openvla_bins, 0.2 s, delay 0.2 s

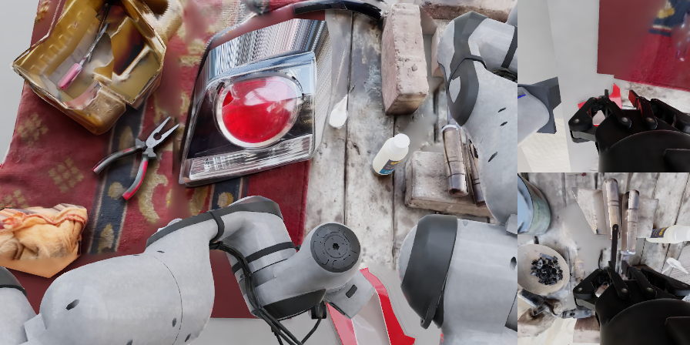R 434 -127 1103, 1 39 92, -100 0 1, 28. L 101 216 1067, 0 34 94, -2 -94 34, 53. Camera 1148, 0 -32 -95

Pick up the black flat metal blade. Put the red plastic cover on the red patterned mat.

128 128 129 128 128 128 81 129 128 129 128 128 128 152
